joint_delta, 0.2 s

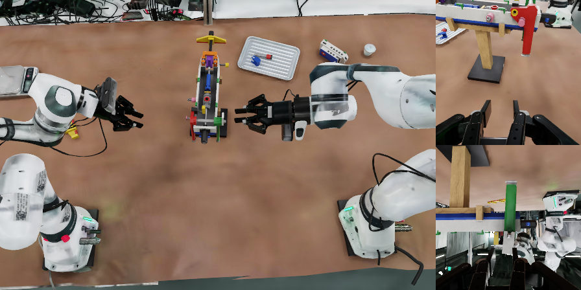R joints 33 -15 12 -158 128 127 31, 277 -74 286, 10 97 -24, -99 10 0, 30. L joints 94 39 -109 -165 -35 161 104, 331 271 185, -2 -76 -65, -100 -3 7, 38. Camera -271 20 1221, 43 -2 -90, -4 -100 0

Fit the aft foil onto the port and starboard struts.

R502469494487472500538501 L577459464509533456476501
